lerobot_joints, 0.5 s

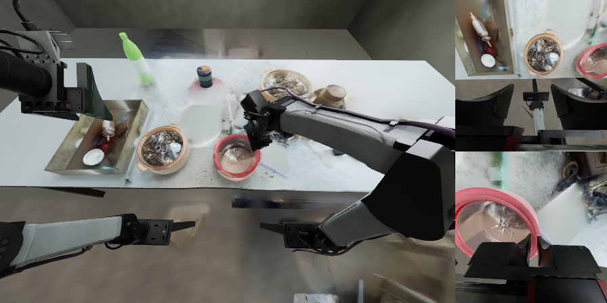R joints 33 107 79 -47 7 16, 317 -114 73, 29 5 -96, 28 -96 4, 13. L joints 11 86 110 -88 6 9, 274 350 311, 47 -2 -88, -1 -100 2, 87. Camera 47 -3 563, 46 1 -89, 2 -100 0
{"right_j1.pos": 33.4, "right_j2.pos": 106.5, "right_j3.pos": 79.4, "right_j4.pos": -47.4, "right_j5.pos": 6.8, "right_j6.pos": 16.0, "right_grip.pos": 15, "left_j1.pos": 10.8, "left_j2.pos": 85.6, "left_j3.pos": 110.5, "left_j4.pos": -87.5, "left_j5.pos": 6.2, "left_j6.pos": 9.5, "left_grip.pos": 100}

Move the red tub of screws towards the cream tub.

{"right_j1.pos": 33.8, "right_j2.pos": 106.7, "right_j3.pos": 77.3, "right_j4.pos": -40.9, "right_j5.pos": 7.0, "right_j6.pos": 17.5, "right_grip.pos": 0, "left_j1.pos": 10.8, "left_j2.pos": 85.6, "left_j3.pos": 110.5, "left_j4.pos": -87.5, "left_j5.pos": 6.2, "left_j6.pos": 9.5, "left_grip.pos": 100}
